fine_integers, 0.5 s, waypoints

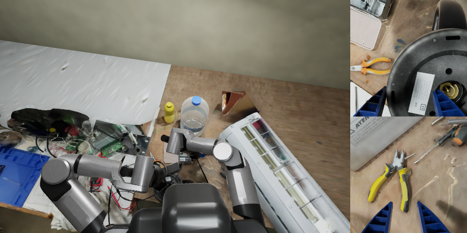R 409 -157 69, 5 -61 -79, -96 20 -21, 30. L 243 74 205, 15 -22 -96, -92 -39 -6, 53. Camera 50 13 1150, 49 -1 -87, -3 -100 -1
40930,-15660,6881,16231,-21367,7714,3018,24299,7395,20542,25130,-16696,3840,5299

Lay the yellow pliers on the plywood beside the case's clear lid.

41117,-18317,3465,16252,-21383,7707,3062,24301,7398,20554,25132,-16697,3841,7016
